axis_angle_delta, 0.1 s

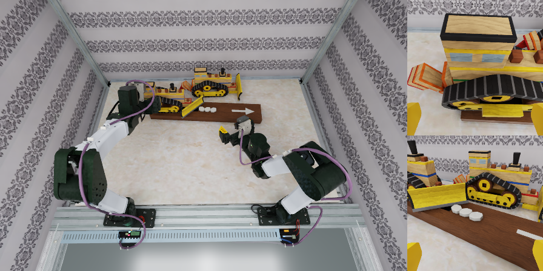R 358 -117 131, 89 44 -10, 44 -90 1, 93. L 462 262 174, 84 -5 -54, -3 -100 4, 92. Camera -102 2 848, 49 1 -87, -1 -100 -1

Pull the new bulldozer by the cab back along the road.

right position: 0.0 0.0 0.0; rotation: 0.29 0.51 -0.81 0.1; gripper: 9.3
left position: 2.1 0.1 3.1; rotation: 0.19 -0.98 0.05 7.9; gripper: 9.2
